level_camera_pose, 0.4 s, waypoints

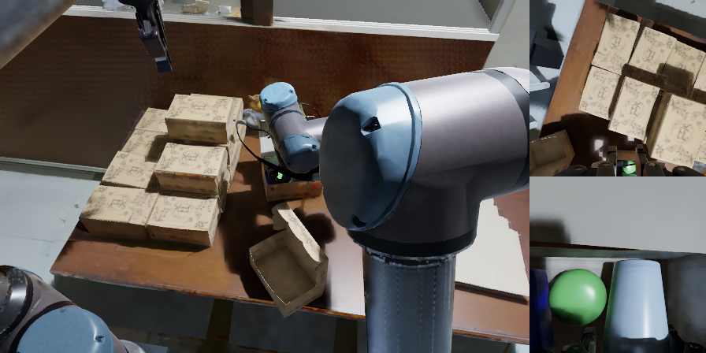R 89 739 630, 22 97 3, 96 -23 15, 66. L -184 340 587, 7 100 1, -19 0 98, 20. Camera 764, -1 74 67, 100 1 0
R522685407522597503596477515066 L454585397507600501481500598020

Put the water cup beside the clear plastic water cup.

R523685407522597503596478515066
